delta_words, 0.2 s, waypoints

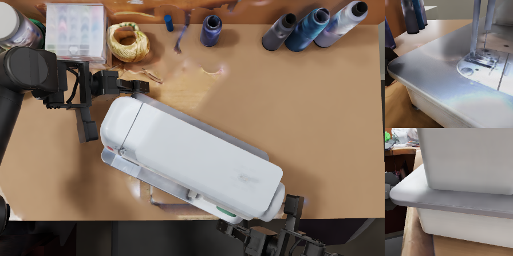R 107 797 -188, -79 57 24, 54 82 -17, 0. L -92 797 149, 82 56 8, -56 83 -5, 0. Camera 854, 4 100 6, 100 -4 0

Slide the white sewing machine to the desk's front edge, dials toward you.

R right 13 away 13 tipaway 2 tipright 1 L left 4 down 11 near 27 tipnear 3 cw 1
